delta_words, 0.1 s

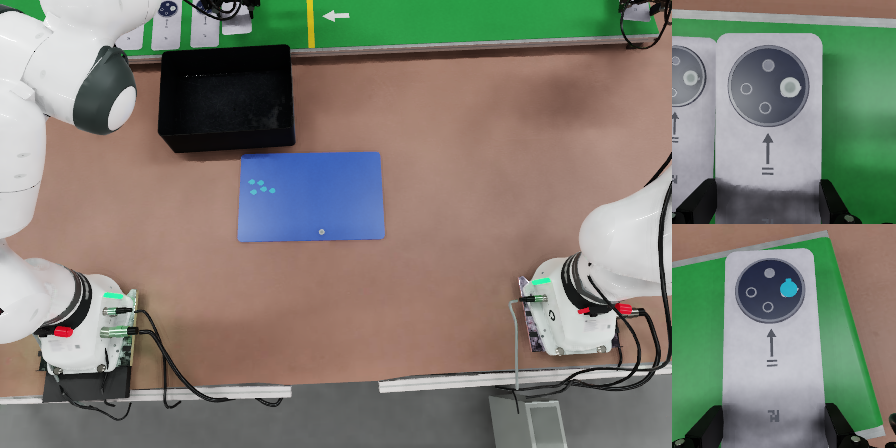R 770 926 876, 4 94 33, 99 1 -13, 74. L -251 923 854, -2 99 12, 100 1 10, 73. Camera 1029, 0 95 31, 100 0 0

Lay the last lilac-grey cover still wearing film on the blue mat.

R right 1 down 1 away 2 tipaway 0 close 13 L right 6 down 24 away 9 tipaway 1 cw 2 close 13
